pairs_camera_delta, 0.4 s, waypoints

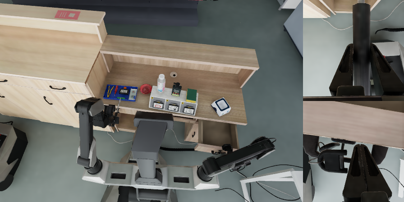R 506 379 1155, 2 -9 100, 100 -3 -2, 0. L -263 130 1148, 8 3 100, 99 9 -8, 20. Camera 1104, -1 -51 -86

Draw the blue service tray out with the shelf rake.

R: position x=-5 y=+1 z=-9 rotation rx=-1.3 ry=-0.6 rz=+1.3 | L: position x=-3 y=+28 z=-24 rotation rx=-1.2 ry=-0.3 rz=+0.4 grip=-20
